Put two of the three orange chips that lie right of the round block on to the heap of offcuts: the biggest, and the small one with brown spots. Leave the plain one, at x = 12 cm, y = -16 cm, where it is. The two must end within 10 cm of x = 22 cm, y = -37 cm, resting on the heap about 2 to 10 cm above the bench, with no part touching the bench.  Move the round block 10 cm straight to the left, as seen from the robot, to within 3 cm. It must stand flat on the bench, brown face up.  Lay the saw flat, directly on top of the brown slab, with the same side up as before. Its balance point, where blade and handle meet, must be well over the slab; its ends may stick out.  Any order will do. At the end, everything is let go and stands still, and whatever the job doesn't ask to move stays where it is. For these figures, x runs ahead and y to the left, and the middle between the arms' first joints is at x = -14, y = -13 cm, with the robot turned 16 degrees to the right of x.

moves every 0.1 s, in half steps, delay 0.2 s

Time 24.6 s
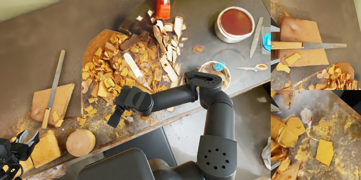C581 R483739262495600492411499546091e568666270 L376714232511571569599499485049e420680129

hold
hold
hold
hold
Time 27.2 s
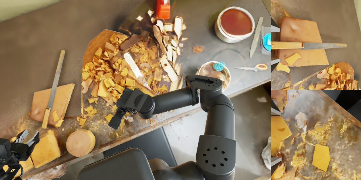C581 R486736263496599488412502547076e570666268 L376714232511571569599499485049e420680129

R527482614506504502490
R529494600
R528496596
R519512568e502498499
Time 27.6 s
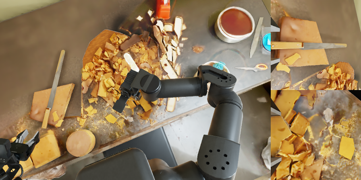C581 R491733284495599490413500548076e575660271 L376714232511571569599499485049e420680129

R510526543e495512494
R503522511
R501508502
hold
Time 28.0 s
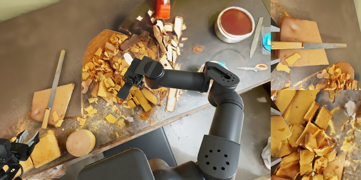C581 R494736294495599491413500549076e575659272 L376714232511571569599499485049e420680129

hold
R500500500499500502518
R500502500499500502518
R500502500500500500514
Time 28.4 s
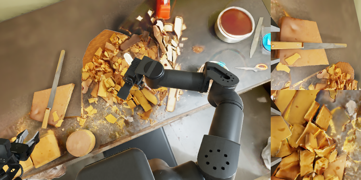C581 R493736294494599491413499549078e575659271 L376714232511571569599499485049e420680129

hold
R500480500
R502460501
R504438516492500506500
